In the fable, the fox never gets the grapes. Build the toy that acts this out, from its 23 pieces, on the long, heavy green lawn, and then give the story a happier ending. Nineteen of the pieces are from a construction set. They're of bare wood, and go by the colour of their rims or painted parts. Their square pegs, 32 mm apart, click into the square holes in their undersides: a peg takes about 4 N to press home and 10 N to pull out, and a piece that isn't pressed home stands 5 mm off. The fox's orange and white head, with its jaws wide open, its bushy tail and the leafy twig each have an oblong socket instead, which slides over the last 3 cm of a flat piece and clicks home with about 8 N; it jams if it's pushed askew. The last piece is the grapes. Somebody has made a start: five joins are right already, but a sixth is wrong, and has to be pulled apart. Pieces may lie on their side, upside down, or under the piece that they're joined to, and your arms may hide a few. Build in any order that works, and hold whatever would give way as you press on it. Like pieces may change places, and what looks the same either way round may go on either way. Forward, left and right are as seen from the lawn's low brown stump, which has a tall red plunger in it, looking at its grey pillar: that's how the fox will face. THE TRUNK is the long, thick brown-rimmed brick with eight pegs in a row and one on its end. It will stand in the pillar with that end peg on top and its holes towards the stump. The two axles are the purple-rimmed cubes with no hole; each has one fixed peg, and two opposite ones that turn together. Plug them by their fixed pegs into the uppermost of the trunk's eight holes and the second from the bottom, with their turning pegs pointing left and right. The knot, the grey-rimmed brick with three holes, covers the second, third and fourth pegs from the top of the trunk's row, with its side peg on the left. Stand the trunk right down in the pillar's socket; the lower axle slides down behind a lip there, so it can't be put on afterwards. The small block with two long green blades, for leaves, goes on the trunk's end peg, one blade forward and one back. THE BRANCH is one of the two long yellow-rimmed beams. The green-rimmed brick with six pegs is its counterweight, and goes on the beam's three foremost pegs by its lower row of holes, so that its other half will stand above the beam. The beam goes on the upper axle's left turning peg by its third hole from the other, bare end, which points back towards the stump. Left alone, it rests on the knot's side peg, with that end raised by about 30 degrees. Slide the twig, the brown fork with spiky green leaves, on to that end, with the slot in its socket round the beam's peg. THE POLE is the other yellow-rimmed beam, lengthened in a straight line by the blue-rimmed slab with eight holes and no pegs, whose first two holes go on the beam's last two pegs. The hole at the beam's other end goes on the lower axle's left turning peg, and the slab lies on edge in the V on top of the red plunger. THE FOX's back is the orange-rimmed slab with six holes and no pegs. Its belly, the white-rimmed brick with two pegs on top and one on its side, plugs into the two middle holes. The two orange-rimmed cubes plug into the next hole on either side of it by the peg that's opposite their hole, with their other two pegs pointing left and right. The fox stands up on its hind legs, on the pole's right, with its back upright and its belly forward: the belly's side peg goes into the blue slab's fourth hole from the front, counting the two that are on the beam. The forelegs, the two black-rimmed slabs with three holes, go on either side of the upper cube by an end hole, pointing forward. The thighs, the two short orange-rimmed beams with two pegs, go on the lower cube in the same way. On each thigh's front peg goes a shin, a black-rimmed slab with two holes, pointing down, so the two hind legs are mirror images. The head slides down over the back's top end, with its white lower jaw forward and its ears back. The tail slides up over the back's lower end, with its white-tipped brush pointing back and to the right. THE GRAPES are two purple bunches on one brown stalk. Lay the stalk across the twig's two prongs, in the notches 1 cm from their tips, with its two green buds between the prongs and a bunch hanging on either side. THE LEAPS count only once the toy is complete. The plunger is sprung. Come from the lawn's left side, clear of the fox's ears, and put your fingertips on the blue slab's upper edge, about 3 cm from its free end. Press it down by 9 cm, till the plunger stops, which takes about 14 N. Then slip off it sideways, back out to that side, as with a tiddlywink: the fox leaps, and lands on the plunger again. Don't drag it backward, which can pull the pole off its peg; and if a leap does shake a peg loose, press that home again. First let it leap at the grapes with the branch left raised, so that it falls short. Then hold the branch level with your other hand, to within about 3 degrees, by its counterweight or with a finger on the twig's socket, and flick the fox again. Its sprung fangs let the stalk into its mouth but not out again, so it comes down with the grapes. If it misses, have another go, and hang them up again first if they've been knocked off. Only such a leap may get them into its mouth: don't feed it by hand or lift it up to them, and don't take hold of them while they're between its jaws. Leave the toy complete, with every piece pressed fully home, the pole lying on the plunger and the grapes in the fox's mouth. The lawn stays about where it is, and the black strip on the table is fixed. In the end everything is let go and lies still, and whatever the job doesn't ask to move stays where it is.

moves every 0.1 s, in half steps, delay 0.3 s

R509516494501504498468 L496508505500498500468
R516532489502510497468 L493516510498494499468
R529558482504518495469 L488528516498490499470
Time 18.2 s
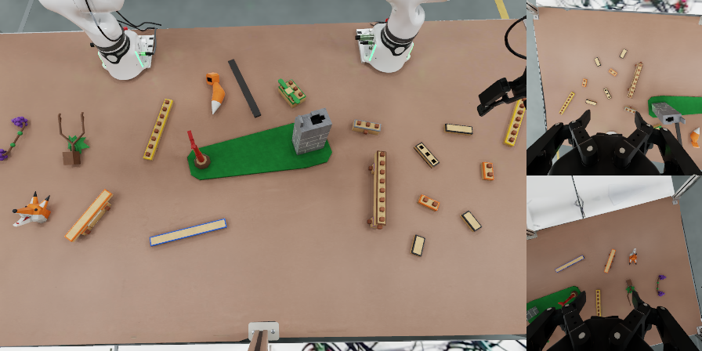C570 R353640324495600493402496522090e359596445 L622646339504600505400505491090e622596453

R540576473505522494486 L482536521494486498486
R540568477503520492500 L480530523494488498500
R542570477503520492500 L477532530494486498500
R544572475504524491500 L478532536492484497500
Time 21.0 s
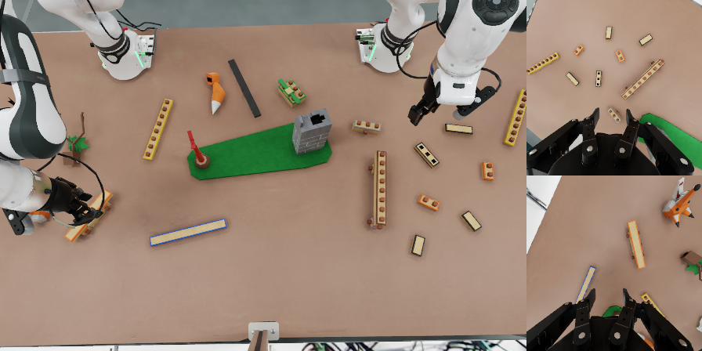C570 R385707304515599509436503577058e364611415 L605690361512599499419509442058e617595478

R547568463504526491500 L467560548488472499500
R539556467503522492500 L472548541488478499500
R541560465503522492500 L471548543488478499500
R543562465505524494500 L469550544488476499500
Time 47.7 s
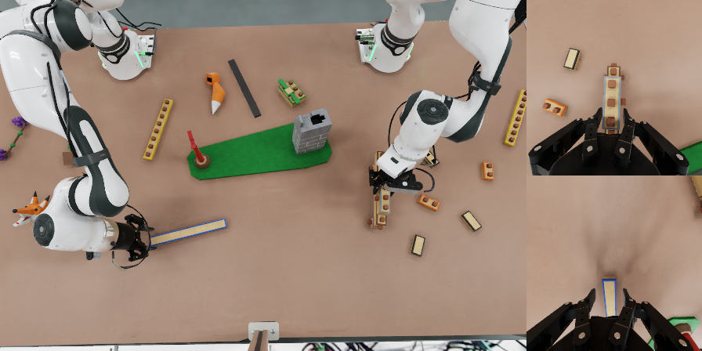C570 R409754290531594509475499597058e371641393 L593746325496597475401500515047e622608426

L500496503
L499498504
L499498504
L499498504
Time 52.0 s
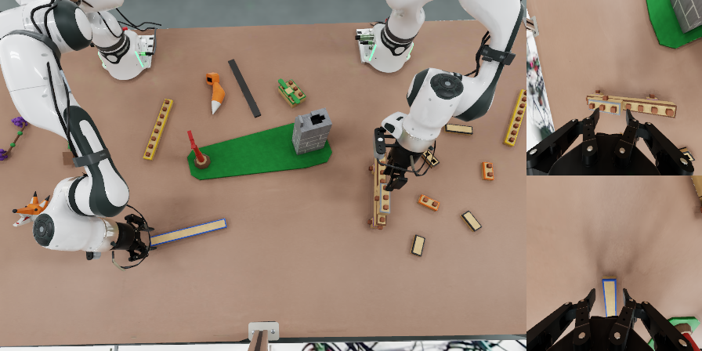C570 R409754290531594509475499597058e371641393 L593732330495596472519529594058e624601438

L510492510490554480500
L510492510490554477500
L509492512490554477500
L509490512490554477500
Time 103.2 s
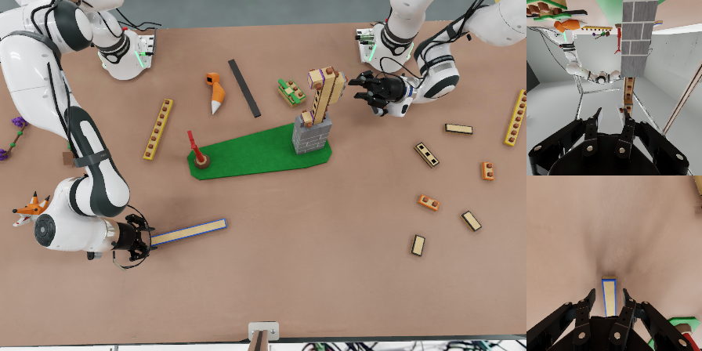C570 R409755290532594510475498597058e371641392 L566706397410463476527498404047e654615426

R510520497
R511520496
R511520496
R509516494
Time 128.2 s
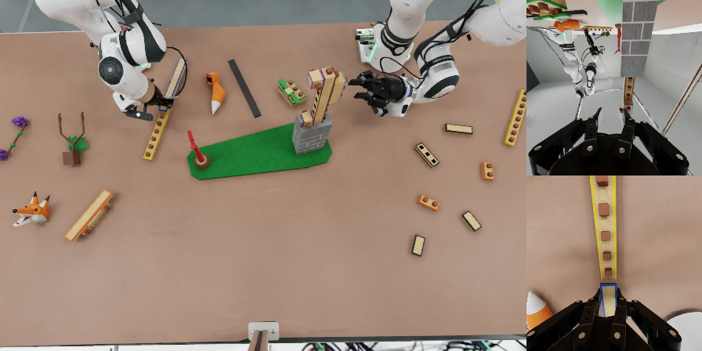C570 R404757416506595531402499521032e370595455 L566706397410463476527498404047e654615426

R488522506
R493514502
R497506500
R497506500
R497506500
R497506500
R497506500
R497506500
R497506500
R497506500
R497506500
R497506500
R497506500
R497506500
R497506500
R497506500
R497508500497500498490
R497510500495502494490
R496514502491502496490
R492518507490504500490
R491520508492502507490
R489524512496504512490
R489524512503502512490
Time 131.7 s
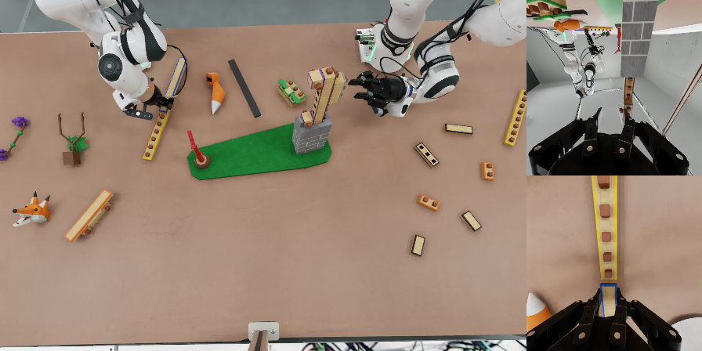C570 R404758416506596527402501521032e370595455 L566706397410463476527498404047e654615426

R500500503504502498490
R499500504
R499500504
R499500504
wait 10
R499500504504502498515
R499500504504502498515
R499500504504502498515
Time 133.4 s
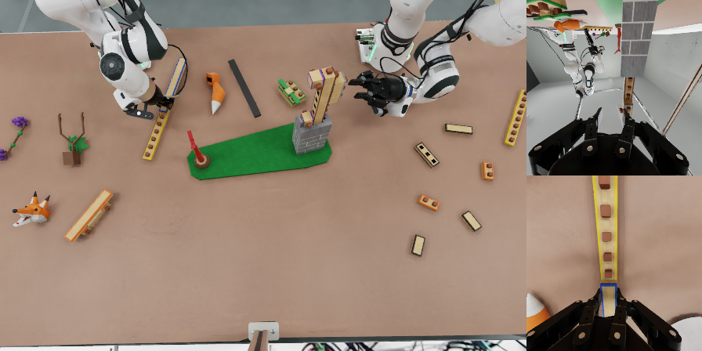C570 R404758416505596526402499521032e370595455 L566706397410463476527498404047e654615426

R499500502504502498509
hold
R501496496
R504494495
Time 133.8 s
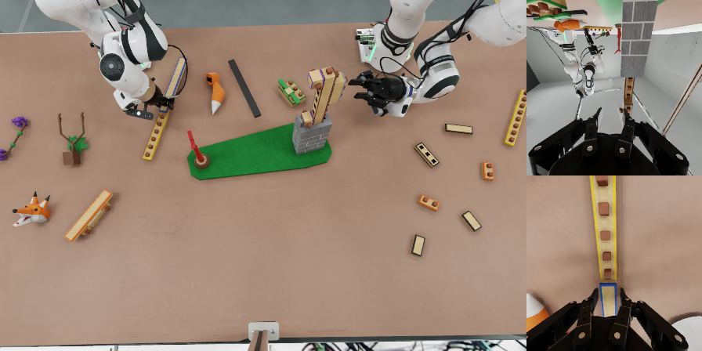C570 R404758416506596527402499522047e370595455 L566706397410463476527498404047e654615426

R504492495
R504492495
R504492495
R504492495
R504492495
R504492495
R502494497
R503494500
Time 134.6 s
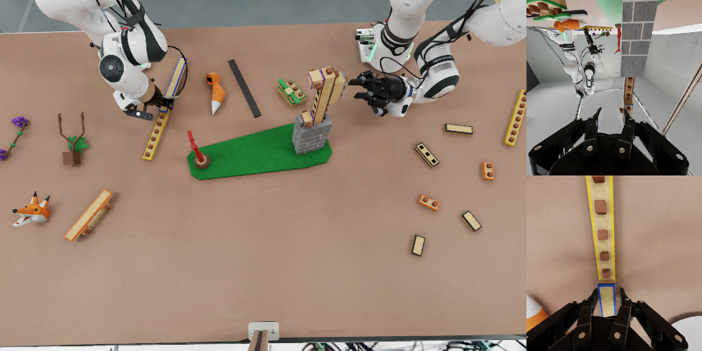C570 R404759416506596528403499522047e371596454 L566706397410463476527498404047e654615426

R500496503
R500496503
R500496503
R500496503
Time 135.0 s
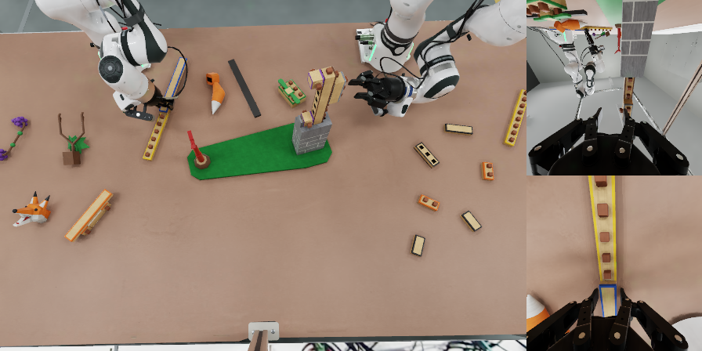C570 R404758416506596528403500522047e371596454 L566706397410463476527498404047e654615426

R500496503
R500496503
R500496503
R500496500
R500496500
R500496500
R498486496
R499476492
R495458474496500502500
R489444457492500504500
R480448433485498506511
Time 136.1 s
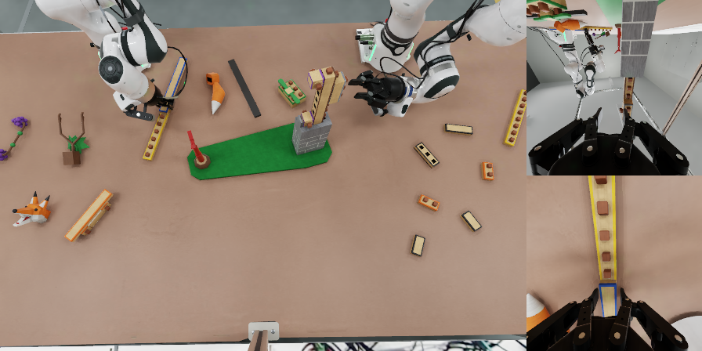C570 R404758416507596529403500522047e370595454 L566706397410463476527498404047e654615426

R473458415481500508511
R472474417480502510510
R472484414480502510500
R473490410480502510500
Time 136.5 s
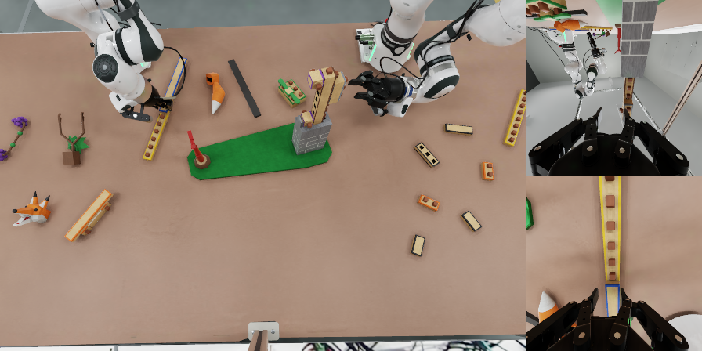C570 R404752410507596526402502521053e368595458 L566706397410463476527498404047e654615426

R475492406478502509500
R474496404478502509500
R477500410478502509500
R481506418481502508500
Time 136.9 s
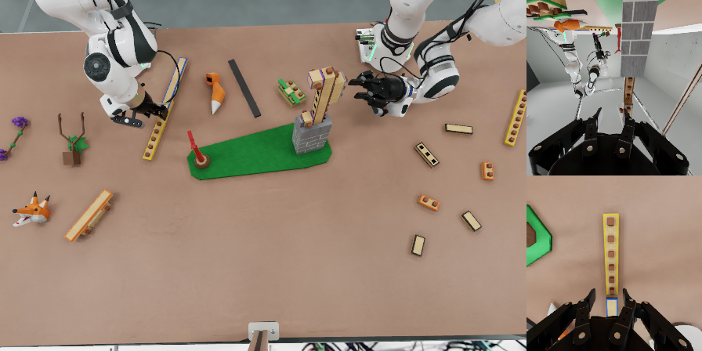C570 R401748397505598517402501521058e367595460 L566706397410463476527498404047e654615426

R486510435487502508500
R491518446488502506500
R493526455491502506500
R494530461492502504500
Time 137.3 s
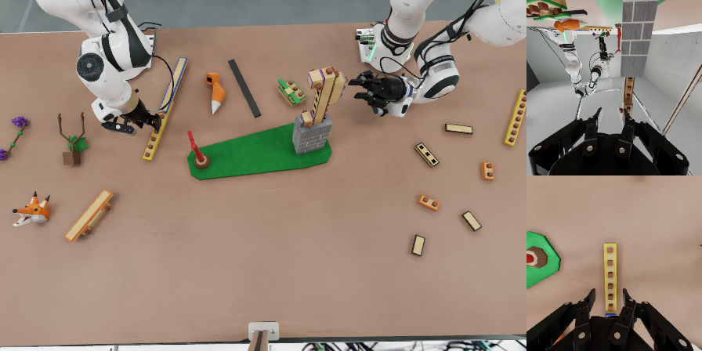C570 R397746385502600507402501521058e367595458 L566706397410463476527498404047e654615426

R497530468494502505500
R497526470495502504500
R501528476495502504500
R501528478495502504500
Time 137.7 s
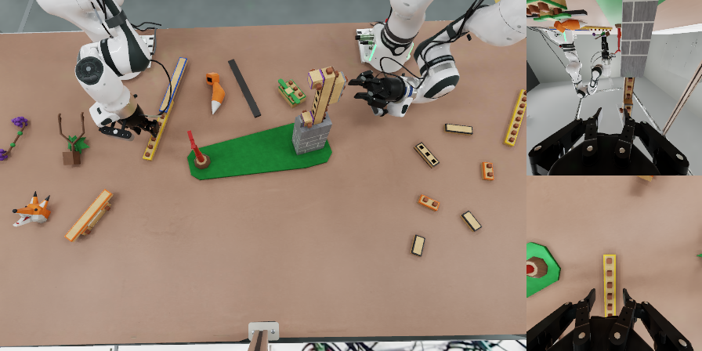C570 R395747380501600503402500521058e367595454 L566706397410463476527498404047e654615426

R502530484495502504500
R504528485
R504524488
R504518488
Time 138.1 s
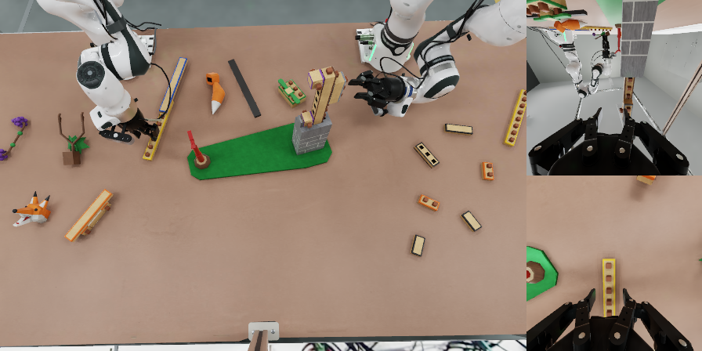C570 R395749378500600502402500521058e367596450 L566706397410463476527498404047e654615426

R504514488
R504512488
R503512490
R503512490
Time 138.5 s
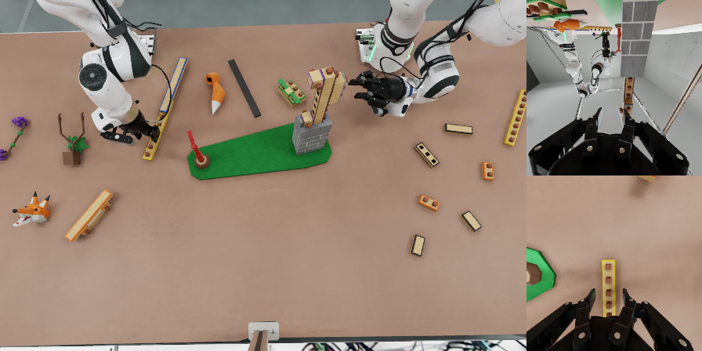C570 R395751378500600502402499521058e368596448 L566706397410463476527498404047e654615426

R503512492
R502510494
R502508494
R502508494
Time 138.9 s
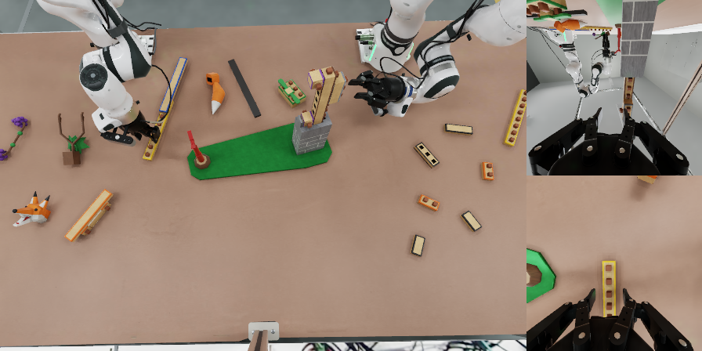C570 R395751377500600501402499521058e368596447 L566706397410463476527498404047e654615426

R502508494
R502508494
R502508494
R502508494
R504508495
R502506497
R501504498
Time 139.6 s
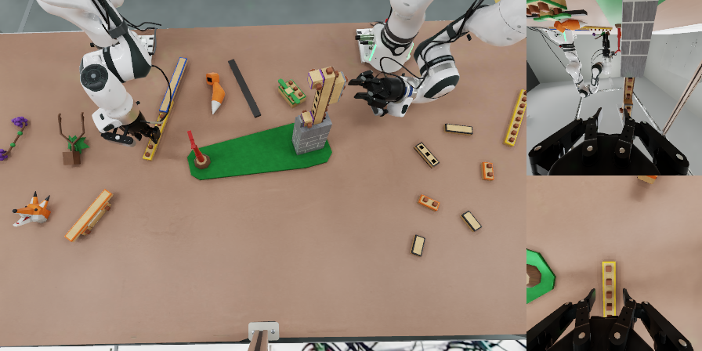C570 R395752377499600501402499521058e368597447 L566706397410463476527498404047e654615426

hold
hold
hold
hold
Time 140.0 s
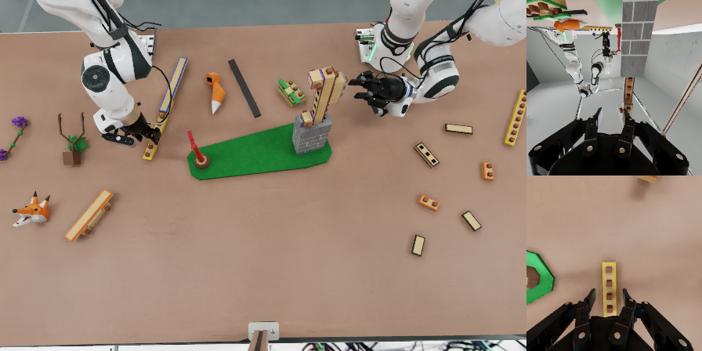C570 R395753376499600500402499522058e368597445 L566706397410463476527498404047e654615426

R501506498
R501516498
R501526498
R502534501500500497500
R502532501
R502530501
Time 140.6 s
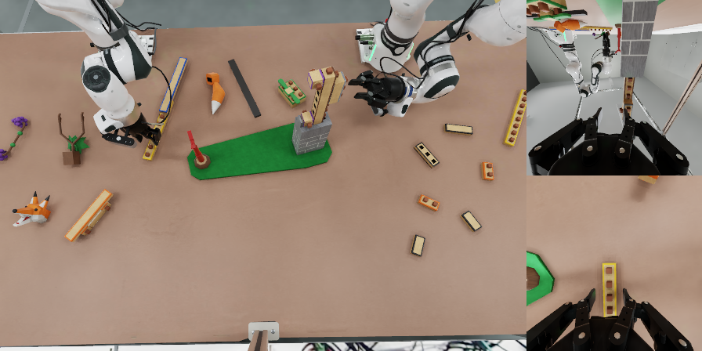C570 R395753376499600500402499521058e368597444 L566706397410463476527498404047e654615426

R499524502
R500520500
R500516500
R501516498
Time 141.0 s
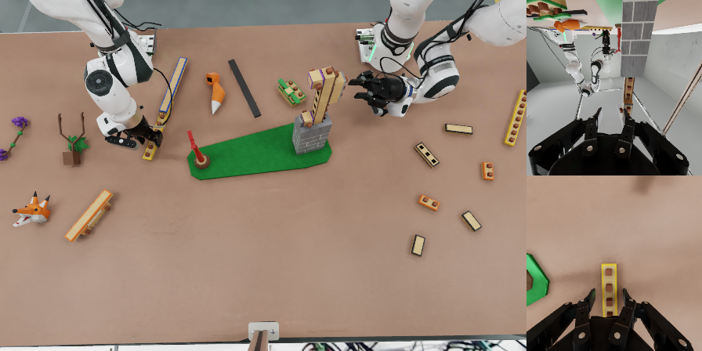C570 R395758376500600500402500522058e369599439 L566706397410463476527498404047e654615426

R501516498
R501512498
R502508501
R502504501
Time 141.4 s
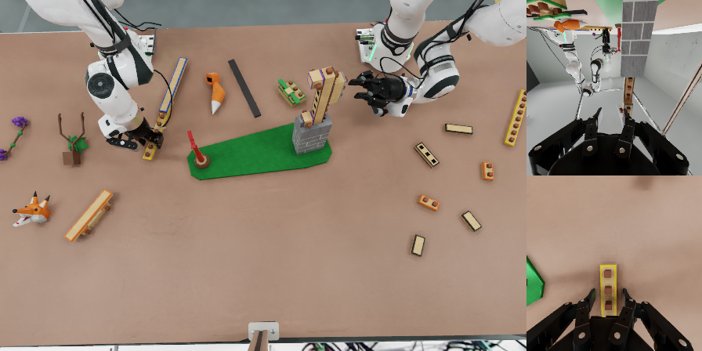C570 R395761376500600500402500521058e369600436 L566706397410463476527498404047e654615426

hold
hold
hold
hold
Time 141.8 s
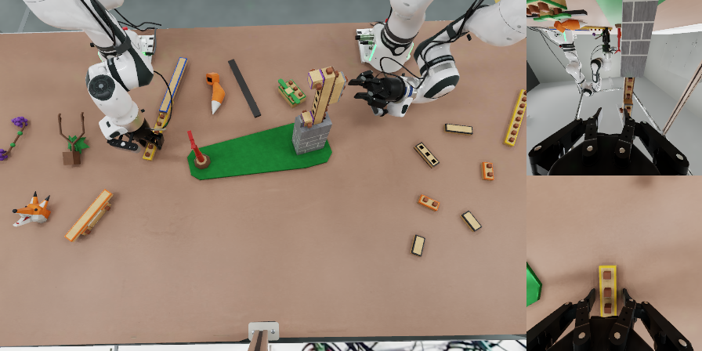C570 R395762376500600500402500521058e369601435 L566706397410463476527498404047e654615426

hold
hold
hold
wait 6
R500500500500502500460
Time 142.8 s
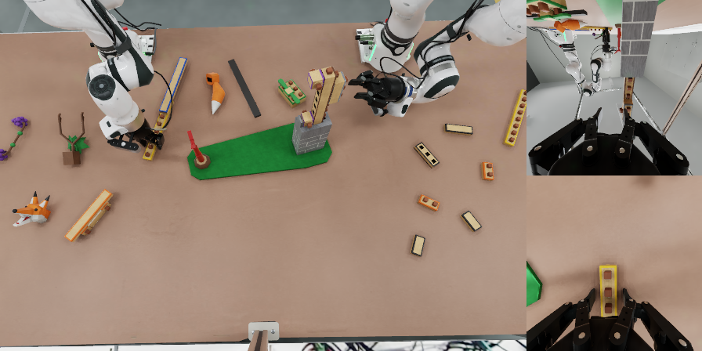C570 R395762376500600500402500521058e369601435 L566706397410463476527498404047e654615426

R500500500500500500460
R500500500500500500460
R502500501500500500461
R500500500500500500469
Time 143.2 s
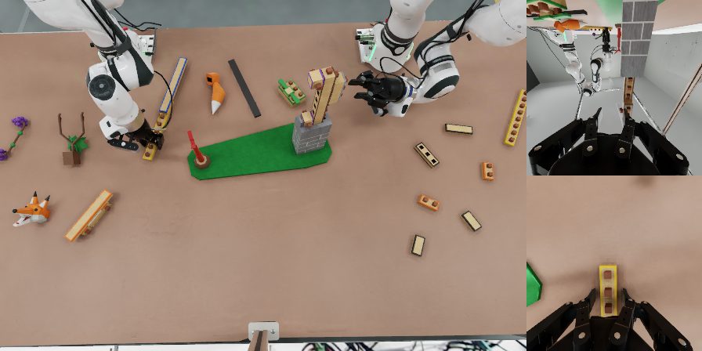C570 R395762376500600500402500522048e369601435 L566706397410463476527498404047e654615426

R500500500500500500469
R500500500500500500469
hold
hold
